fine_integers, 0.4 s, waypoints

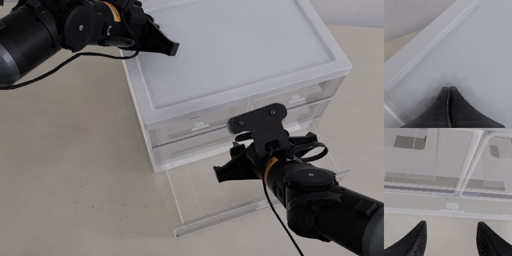R 294 -95 137, 67 22 -71, 41 -91 10, 46. L 437 88 243, 63 -32 -71, -45 -89 0, 0. Camera 7 -19 697, 48 4 -88, 9 -100 0
29436,-9526,13701,-27678,-6518,-11714,4583,43678,8810,24251,26729,-6387,11076,0

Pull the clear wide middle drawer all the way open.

31641,-8849,10870,-27937,-6547,-11756,4648,43661,8795,23859,26991,-6440,10635,0
